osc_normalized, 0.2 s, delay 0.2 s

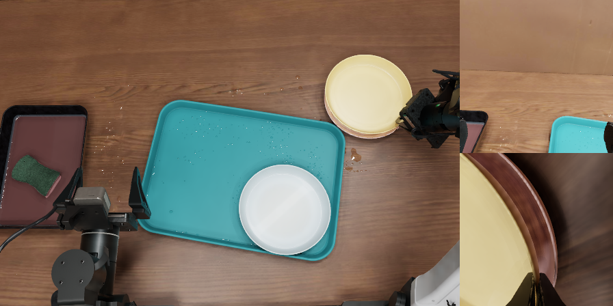R 389 -311 47, 31 32 -89, -62 -64 -45, 4. L 241 249 205, 100 -2 -5, -2 -100 3, 94. Camera 28 32 918, 33 2 -95, -2 -100 -2

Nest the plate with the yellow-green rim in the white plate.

[0.002, 0.002, -0.001, 0.000, 0.000, 0.000, 1.00, 0.000, 0.000, 0.000, 0.000, 0.000, 0.000, -1.00]
